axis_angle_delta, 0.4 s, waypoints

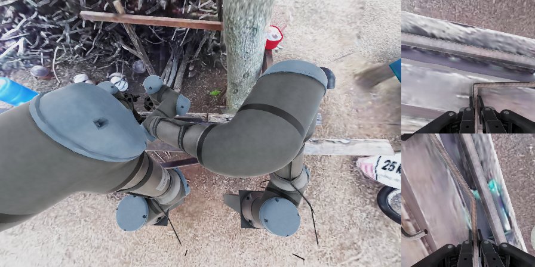R 455 209 17, 0 0 -100, 94 -34 0, 9. L 420 384 20, -1 -1 -100, 19 -98 0, 9. Camera 76 9 754, 38 2 -93, 3 -100 -2

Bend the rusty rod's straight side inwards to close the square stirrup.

right position: -2.9 -1.7 0.1; rotation: 0.00 -0.02 -1.00 23.2; gripper: 0.0
left position: -1.0 -3.2 0.1; rotation: -0.01 0.01 1.00 1.3; gripper: 0.0
